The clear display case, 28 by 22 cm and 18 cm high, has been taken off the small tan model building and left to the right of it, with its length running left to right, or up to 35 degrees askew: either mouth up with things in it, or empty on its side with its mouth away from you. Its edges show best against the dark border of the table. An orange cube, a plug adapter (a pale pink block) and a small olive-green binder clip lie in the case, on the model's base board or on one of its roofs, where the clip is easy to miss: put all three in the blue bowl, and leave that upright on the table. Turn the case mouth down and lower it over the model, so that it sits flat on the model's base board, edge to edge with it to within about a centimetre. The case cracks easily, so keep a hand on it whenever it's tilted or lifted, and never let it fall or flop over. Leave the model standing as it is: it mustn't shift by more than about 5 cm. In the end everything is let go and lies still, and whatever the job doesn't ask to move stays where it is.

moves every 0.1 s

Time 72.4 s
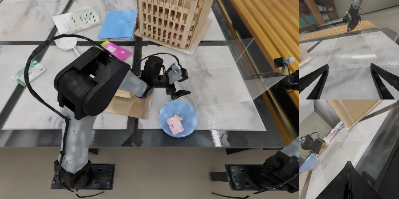C559 R623627357416526548553560560000 L541624344595526519514519403098

hold
R495493500502500499500 L507502502499499501500
R491488501 L512504504
R488484501502501500500 L515504506499498501500
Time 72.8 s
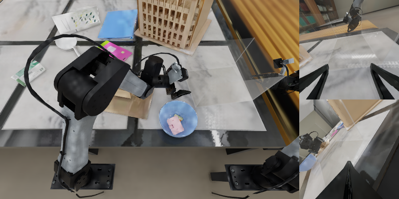C559 R623629357417526549554559561000 L541624344595526519514519403098

R486478501502501500500 L516504507
R484473502 L516506503
R482474502502499502500 L515508502497499501500
R484478502501499503500 L513507503
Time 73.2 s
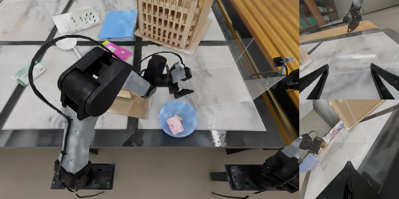C559 R620626357417527549554558561000 L544623345595525519514520403098

R485482501 L513506503
R485483500 L513505502498499501500
R483483500501499502500 L514505501
R485482500 L512506501
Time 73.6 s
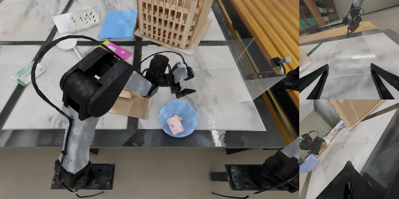C559 R618627356416526548553559561000 L546622345595525519514521403098

R488482501 L510507502
R490483501 L508508502
R490483501 L508507502
R490482501 L508507502
